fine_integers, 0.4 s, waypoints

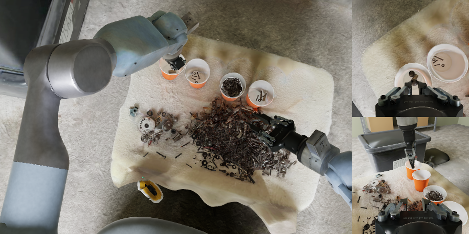R 482 -129 171, 39 75 -54, 89 -46 0, 30. L 619 127 76, 14 0 -99, -56 -83 -7, 14. Camera 132 -10 1302, 26 7 -96, 25 -97 0
48235,-12910,17104,-20405,-12392,-11232,2960,61909,12711,7555,-29601,9150,-2030,1445

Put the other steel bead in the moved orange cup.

48234,-12905,17125,-20397,-12400,-11240,2967,61902,12937,5886,-29603,9134,-2055,708
